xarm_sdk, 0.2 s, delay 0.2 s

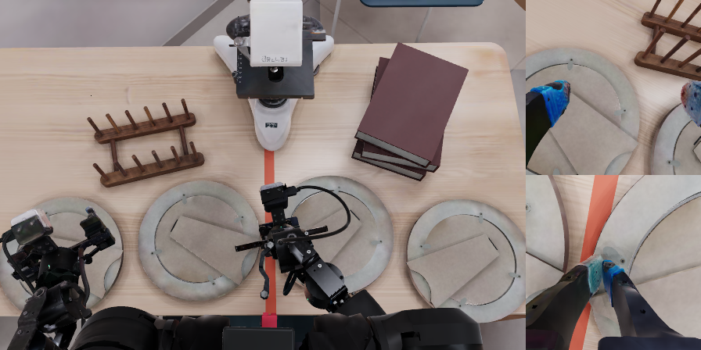R 239 -17 31, 36 9 -93, 21 -98 -1, 0. L 231 348 153, 77 25 -59, 40 -91 14, 89. Camera 7 3 998, 34 1 -94, -2 -100 -1
right.set_servo_cartesian([239.3, -16.6, 31.4, -179.1, -21.6, 11.9])
right.set_gripper_position(0)
left.set_servo_cartesian([230.6, 347.8, 152.9, 166.4, -52.9, 34.6])
left.set_gripper_position(815)

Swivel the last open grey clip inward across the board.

right.set_servo_cartesian([255.7, -26.1, 30.4, -180.2, -22.0, 13.4])
left.set_servo_cartesian([230.4, 348.0, 152.8, 166.3, -52.9, 34.6])
left.set_gripper_position(821)
